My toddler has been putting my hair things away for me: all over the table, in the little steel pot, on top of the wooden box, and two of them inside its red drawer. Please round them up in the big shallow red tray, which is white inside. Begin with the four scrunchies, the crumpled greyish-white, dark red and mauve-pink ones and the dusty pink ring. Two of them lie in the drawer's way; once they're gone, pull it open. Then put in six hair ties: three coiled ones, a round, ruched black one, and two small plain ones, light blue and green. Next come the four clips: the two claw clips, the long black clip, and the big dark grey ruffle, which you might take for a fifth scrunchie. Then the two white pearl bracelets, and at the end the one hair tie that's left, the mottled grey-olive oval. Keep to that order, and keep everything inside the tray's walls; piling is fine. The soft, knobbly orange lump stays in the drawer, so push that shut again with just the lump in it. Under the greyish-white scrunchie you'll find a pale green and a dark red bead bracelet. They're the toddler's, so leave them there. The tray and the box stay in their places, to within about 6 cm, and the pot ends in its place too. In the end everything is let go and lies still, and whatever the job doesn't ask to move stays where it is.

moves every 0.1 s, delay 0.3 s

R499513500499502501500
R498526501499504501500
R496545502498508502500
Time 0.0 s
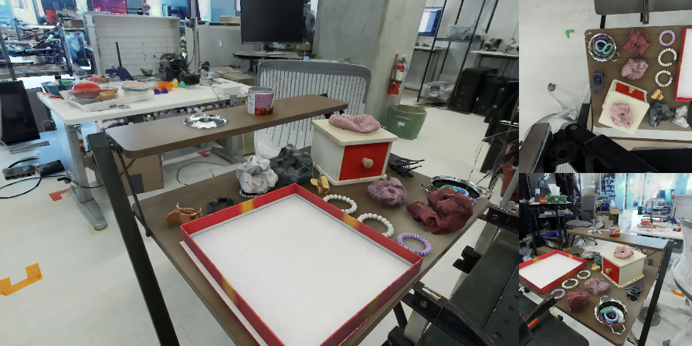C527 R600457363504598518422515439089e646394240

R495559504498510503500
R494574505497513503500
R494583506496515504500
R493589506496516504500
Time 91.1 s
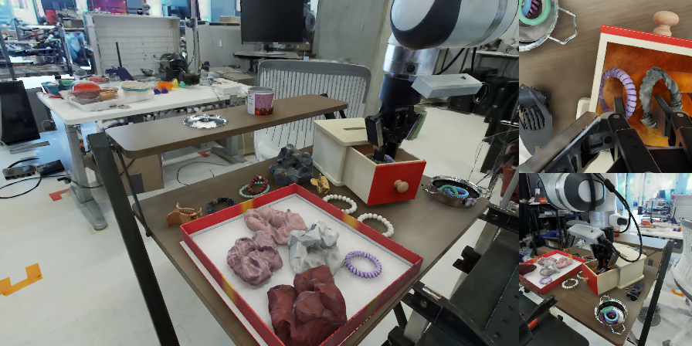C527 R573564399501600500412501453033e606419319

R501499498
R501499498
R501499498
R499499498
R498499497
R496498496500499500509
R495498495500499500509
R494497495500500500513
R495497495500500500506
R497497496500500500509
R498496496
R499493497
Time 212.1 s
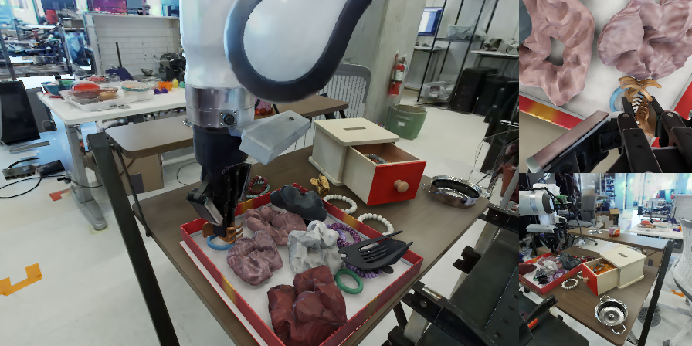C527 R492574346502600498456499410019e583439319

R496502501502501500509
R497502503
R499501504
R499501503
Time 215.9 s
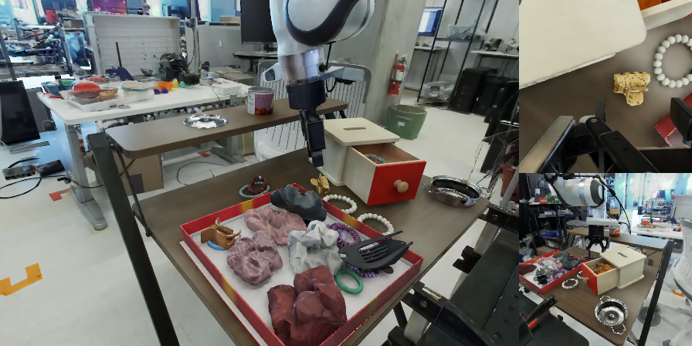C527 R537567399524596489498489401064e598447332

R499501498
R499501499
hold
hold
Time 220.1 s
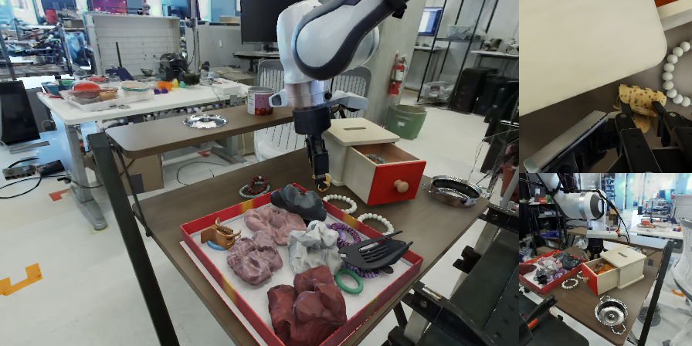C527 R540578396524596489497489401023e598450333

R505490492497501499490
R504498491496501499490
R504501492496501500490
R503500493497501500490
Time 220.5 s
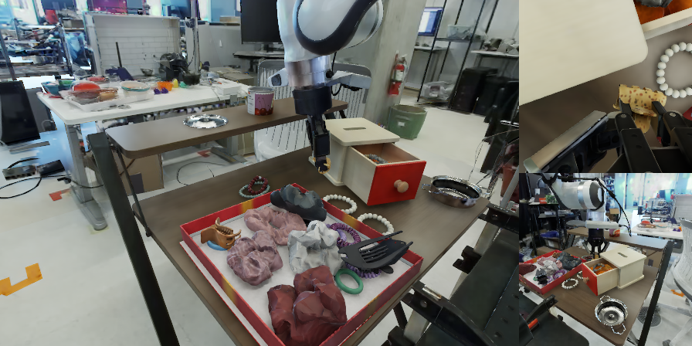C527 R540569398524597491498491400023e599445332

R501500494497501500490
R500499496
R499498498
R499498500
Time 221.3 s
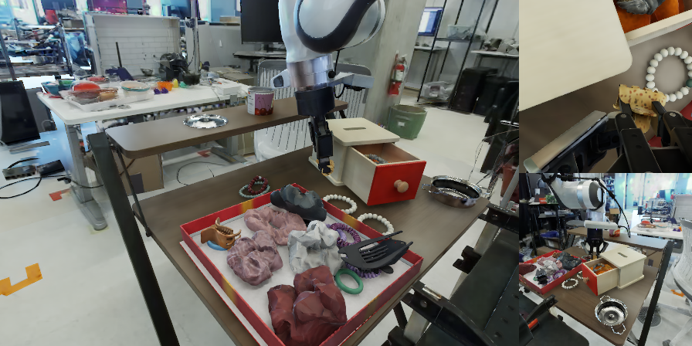C527 R541570395525596487496488401023e600444332

hold
hold
hold
hold
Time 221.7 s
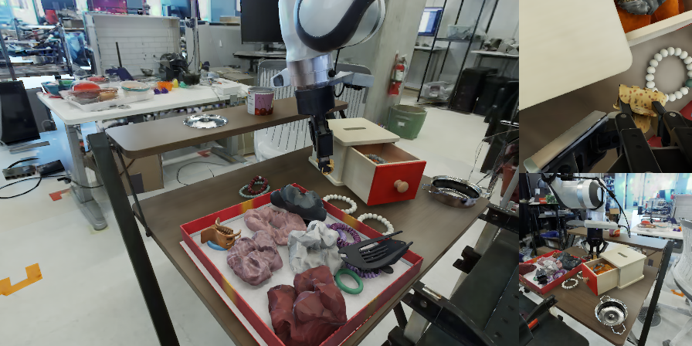C527 R541569395525596487497488401022e600444332

R500487498500502500490
R500474495500504500490
R501461478500507500490
R502452461501509500490
R506457434501510499490
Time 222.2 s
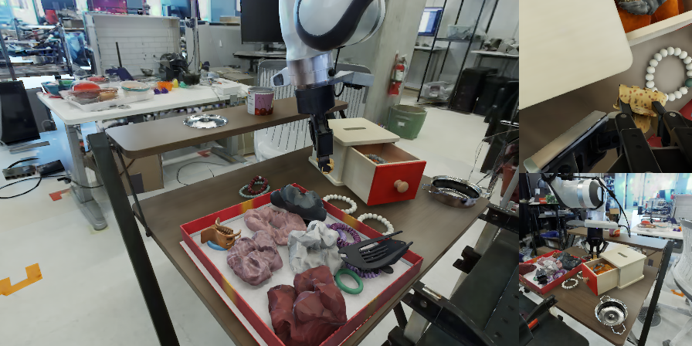C527 R541568395524596487497487401022e600443331

R511465414501511499490
R515482402502511499490
R517495398503511499490
R519514409504512499490
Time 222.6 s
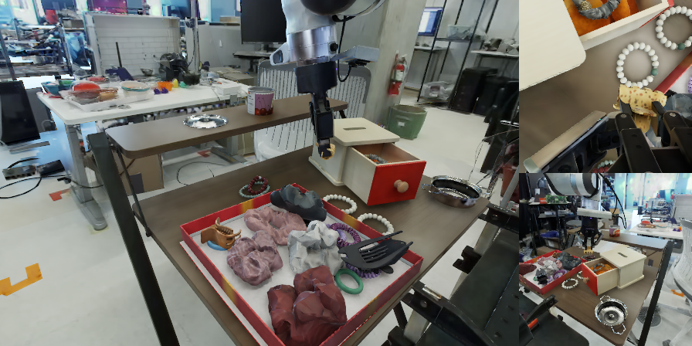C527 R538556386522596484491486401022e602433327

R518527421504512499490
R516535447503512500490
R511538467503511500490
R507534485503508501490
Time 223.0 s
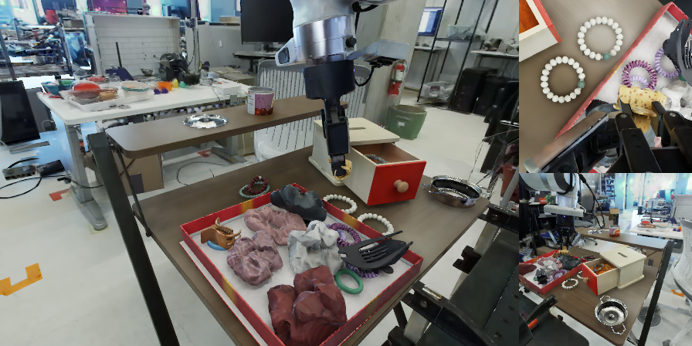C527 R539555359522596481482485403022e604420319

R503532495503505501490
R499530499503503501490
R497529500504502500490
R496522501504502500490
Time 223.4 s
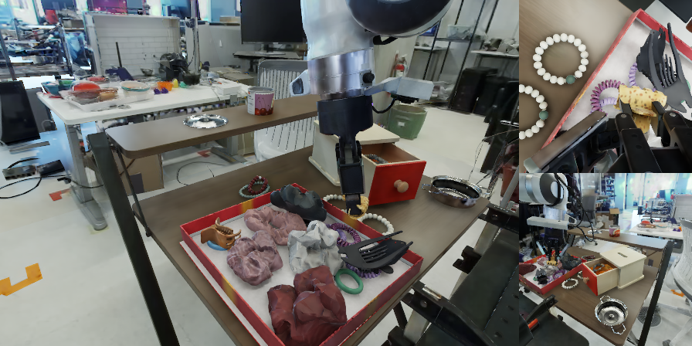C527 R543564348521596479474485405022e604419318

R496516503504501500490
R495510504504501500490
R496508506505501500490
R496507506505501500517
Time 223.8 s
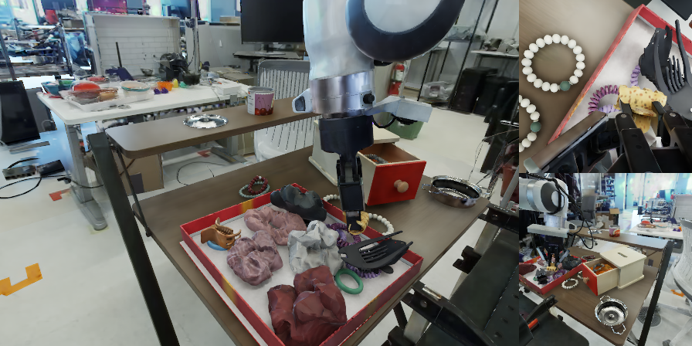C527 R543570347521595478472484405022e603421320

R496508505504501500517
R497507503503500500517
R498506502502500500510
R498503502
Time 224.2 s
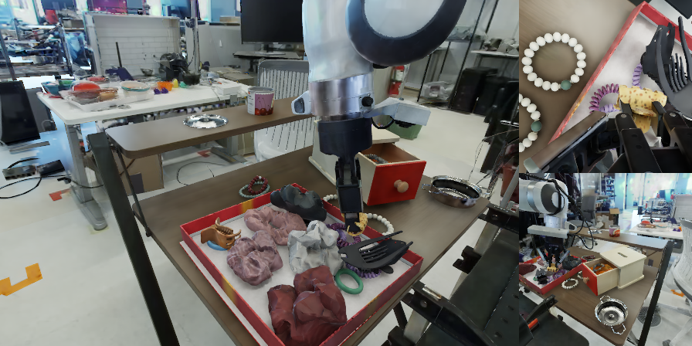C527 R543571348521596480472486405026e602422320

R499501501
hold
hold
hold
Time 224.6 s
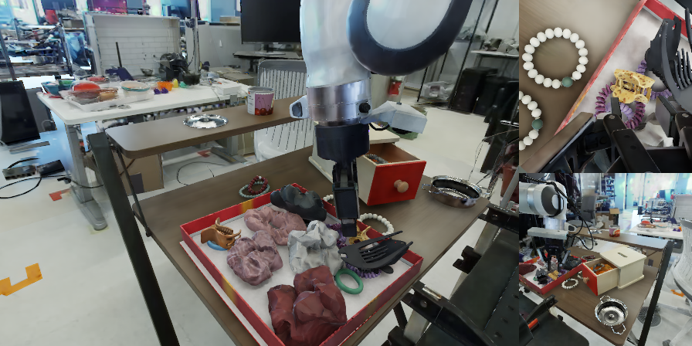C527 R542572348521596482472488405039e601423320

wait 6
R498487502
R496475504
R496467505502505500500
R498461504503509500500
R509463504505520500500
R519468503507529501500
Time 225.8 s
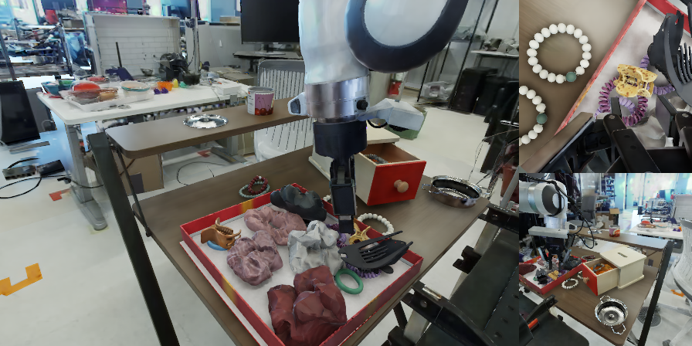C527 R541571350520597483472489405039e601422320

R542476511509537502500
R559483519511542504500
R569491524511545505494
R571497524511546506494
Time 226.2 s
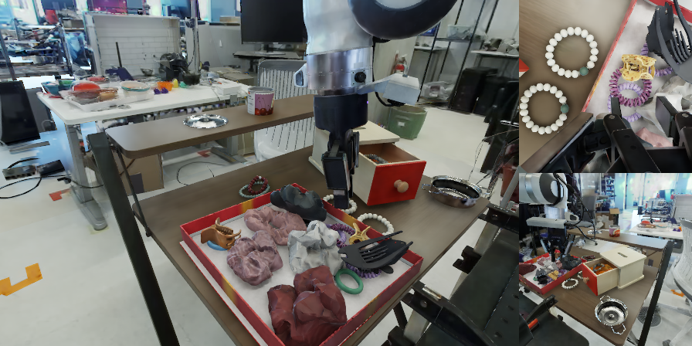C527 R541563354516598487455496411039e604417316

R556503515509544507494
R540508506508541507500
R521514497505531506500
R510520492503522505500
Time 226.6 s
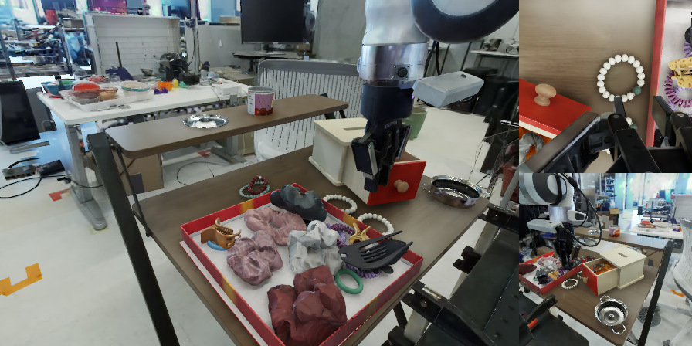C527 R558562365508600495422503438033e609411312

R503515491501513503500
R500511492500508502500
R499506494500505501500
R500503496500503501500
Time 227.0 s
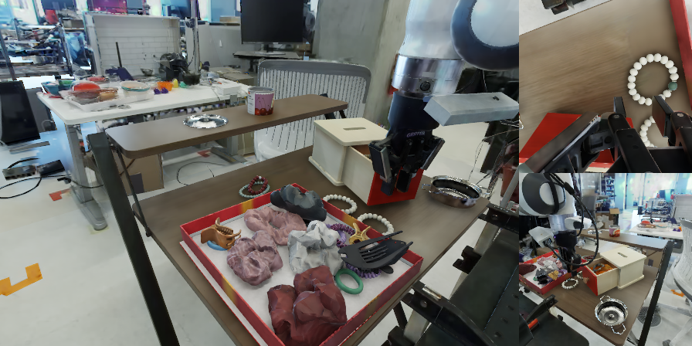C527 R566566367502600500407502464033e611410312

R501501496
R502501495
R502501495
R501501496
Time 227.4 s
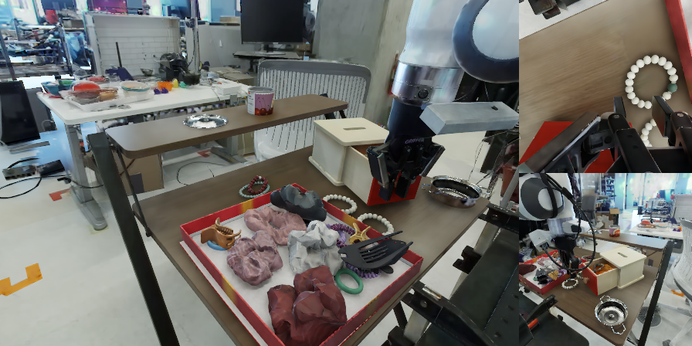C527 R565568366501600501405501467033e610411313

R500500497
hold
hold
hold
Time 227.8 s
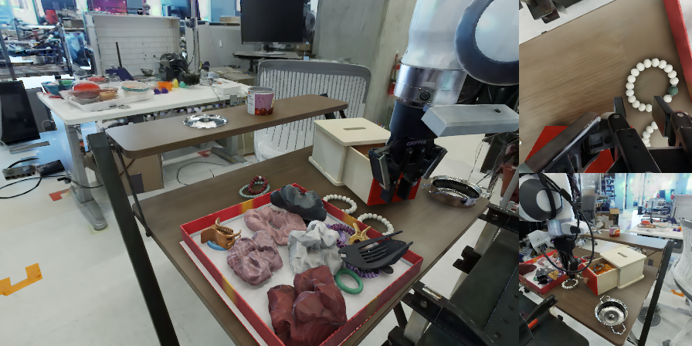C527 R566568365500600500405500469033e610411313

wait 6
R501509501
R500519501500501500500
R500527501
R499534500
R497534501
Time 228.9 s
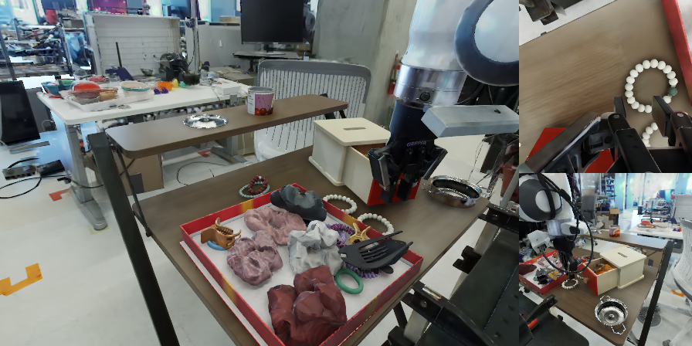C527 R566569365500600500405500469033e609412313

R496531503
R495526505
R495522506
R495519506
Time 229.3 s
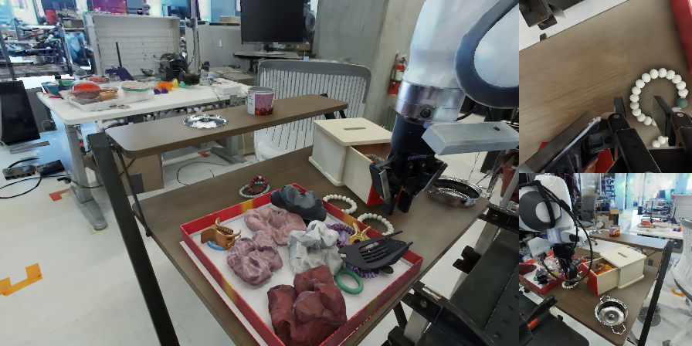C527 R567575364500600500405500469033e607415315

R495517506
R495514506
R495512505
R496510505
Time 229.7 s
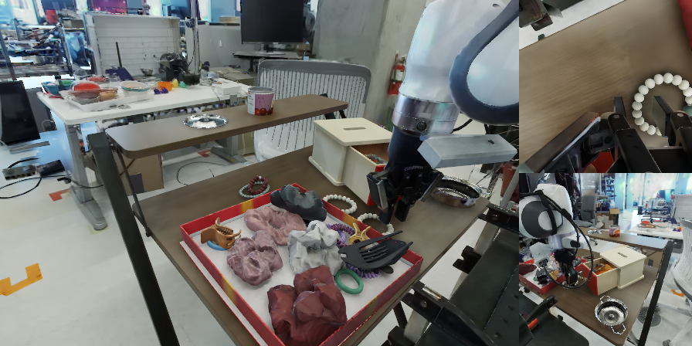C527 R567579364500600500405500469033e605418318

R496509504
R496508504
R496508504
R497508504
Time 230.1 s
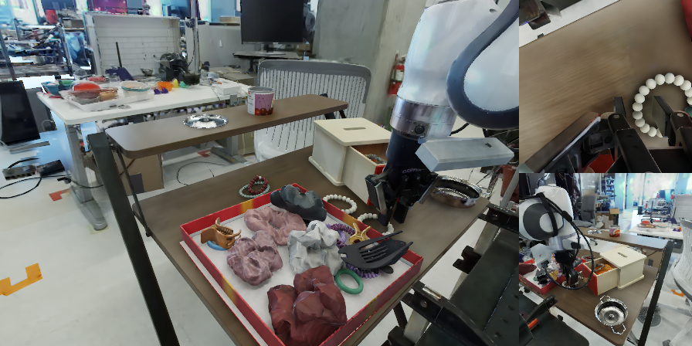C527 R567580364500600500405500469033e605419319

R498507503
R499504502
hold
hold
